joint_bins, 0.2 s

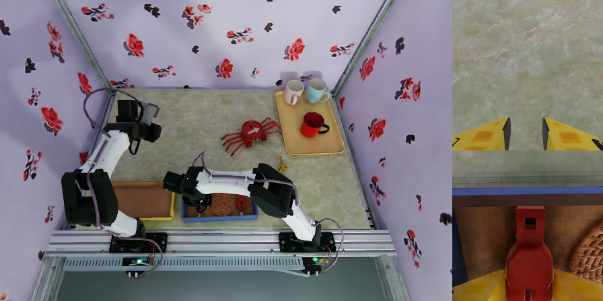R joints 72 125 96 -60 6 70, 144 91 25, 10 -1 -99, 4 -100 1, 34. L joints 1 87 64 -29 12 15, 398 273 147, 60 -20 -77, -32 -95 0, 24. Camera -174 2 949, 51 -1 -86, -1 -100 1

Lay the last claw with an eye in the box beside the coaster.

128 128 128 128 128 128 129 128 128 128 128 128 128 65
